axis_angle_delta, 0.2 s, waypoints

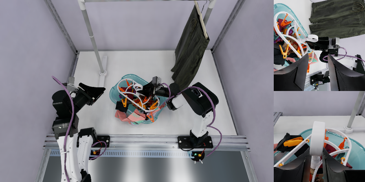R 273 25 169, 12 98 17, 99 -14 7, 17. L 185 208 316, 85 -48 -21, -5 -46 89, 37. Camera -184 7 962, 49 3 -87, 1 -100 -3

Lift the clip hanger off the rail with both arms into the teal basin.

right position: -0.5 -0.4 -2.9; rotation: -0.71 0.69 0.15 5.2; gripper: 0.0
left position: 0.1 0.2 -0.1; rotation: -0.16 0.81 0.56 0.5; gripper: 3.6
